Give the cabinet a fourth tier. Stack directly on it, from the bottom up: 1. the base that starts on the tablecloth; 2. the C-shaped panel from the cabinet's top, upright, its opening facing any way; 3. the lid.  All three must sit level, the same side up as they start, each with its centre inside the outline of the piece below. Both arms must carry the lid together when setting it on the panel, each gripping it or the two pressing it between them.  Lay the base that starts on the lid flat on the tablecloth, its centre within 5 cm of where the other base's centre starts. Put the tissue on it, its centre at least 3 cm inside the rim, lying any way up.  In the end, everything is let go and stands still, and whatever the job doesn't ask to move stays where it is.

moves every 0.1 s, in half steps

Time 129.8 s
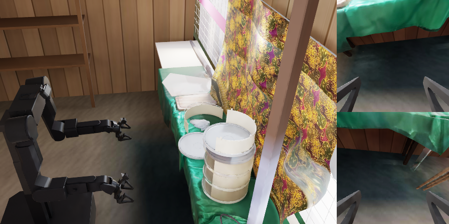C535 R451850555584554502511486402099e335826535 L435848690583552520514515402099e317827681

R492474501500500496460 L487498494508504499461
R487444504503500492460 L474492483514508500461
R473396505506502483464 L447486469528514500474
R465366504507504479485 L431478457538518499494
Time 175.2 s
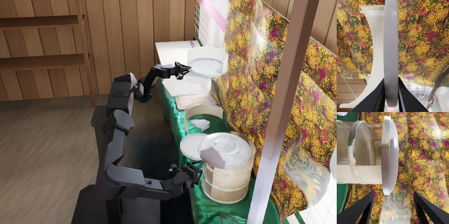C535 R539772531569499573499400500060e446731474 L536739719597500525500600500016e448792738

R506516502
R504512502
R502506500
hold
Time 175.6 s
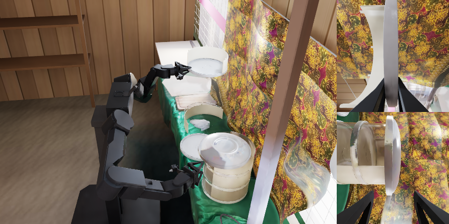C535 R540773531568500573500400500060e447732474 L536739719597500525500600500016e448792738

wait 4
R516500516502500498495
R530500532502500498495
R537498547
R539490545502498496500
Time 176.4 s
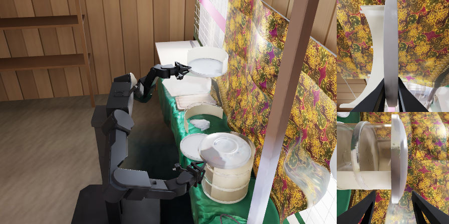C535 R544777537568501573502400499055e453737475 L536739719597500525500600500016e448792738

R537482537502500494500
R534482532502500494500
R532484528
R532484528
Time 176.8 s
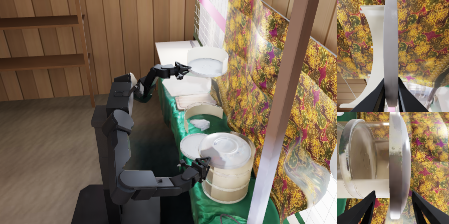C535 R550776543568500573501400498055e458741476 L536739719597500525500600500016e448792738

R526484522
R518484516
R512486504
R508484500
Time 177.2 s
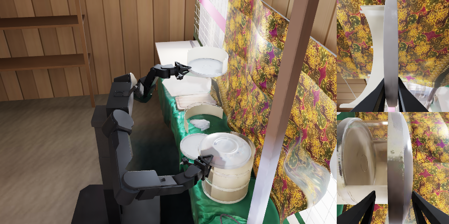C535 R553776546568499573501400498055e461742477 L536739719597500525500600500016e448792738

R506486498
R506486498
R506486498500500496460
R504488500500500496460
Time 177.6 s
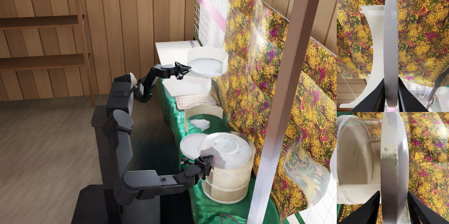C535 R553775546568498573499400498041e461742477 L536739719597500525500600500016e448792738

R500498500500500500460
R498502502500500502467
R498502502500500500467
R498502502500500500467
R498504502
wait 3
R498484500 L504504478500504500490
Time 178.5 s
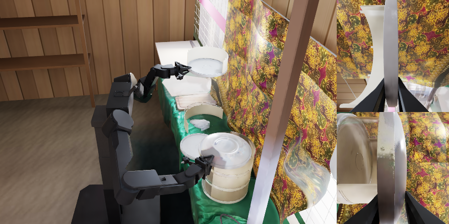C535 R554774546569497573498400498034e461742477 L536740719597500526500600500016e448792738

R498466500 L509508458500510500490
R494452494 L515512424500518502490
R486444488 L513510402500522500490
R469442462502506496490 L516508380502528498490
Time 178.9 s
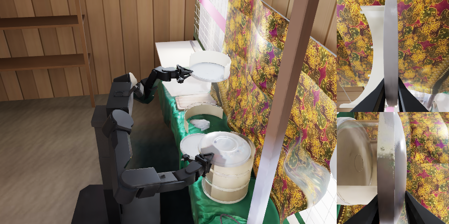C535 R553770546568501573501400499034e458739476 L539742708598502517498600500016e453793736

R455442443502510494490 L518512368500530500490
R441452431502512496490 L518512360500532500490
R435458429502512498490 L518510360502532498490e575506465
R431466431500512498490 L516512364502532500490e575506461
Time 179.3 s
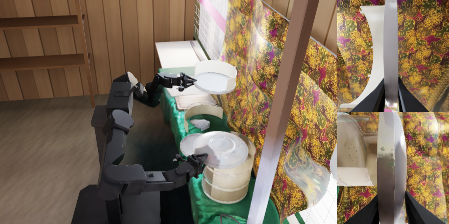C535 R543761533573498568498400499034e444730474 L543746684600504498496600501016e466795729

R429472431500512500490 L516512366502530500490
R431474431502510502490 L518510364500530500490
R431472431502512500490 L518510364500530500490
R433472429500514500490 L518512366500530500490
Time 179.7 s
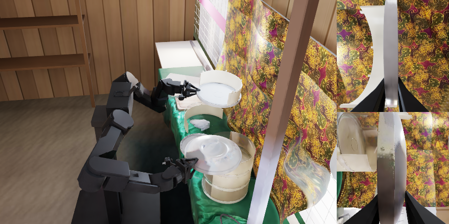C535 R532757522577497563497400499034e431721475 L546748662598504482496600503016e479798720

R431474431500512500490 L520514368500530502490
R433472431500512500490e440436529 L520516366500530504490e561498439
R435472429502514500490e443438531 L522514368500530502490e559494441
R441478437500512502490 L520516370502530502490
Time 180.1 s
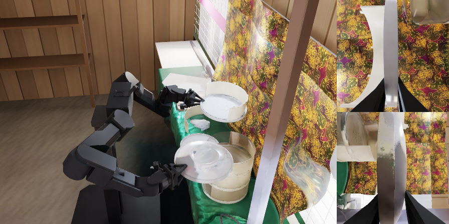C535 R518754508582498558499400498034e419709480 L551752635592506461495600504016e491798707

R451470443498512498490 L518518370500528504490
R465474455498510496490 L518514366500528504490
R475476462500508496490 L520514366500528502490
R488482474500506496490 L520514374500528502490
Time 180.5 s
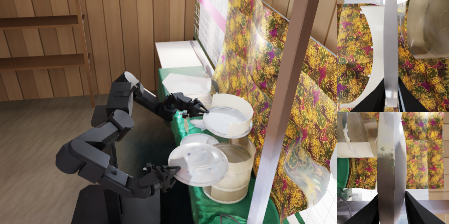C535 R512751502583498555500400498034e413706483 L555755611583507444494600504016e499797695

R494484480498506496490 L518516382502526504490
R496484486498504496490 L516512404502520502490
R496484486498504496490 L511506418502516500490
R496484486498504496490 L507502442502510500490
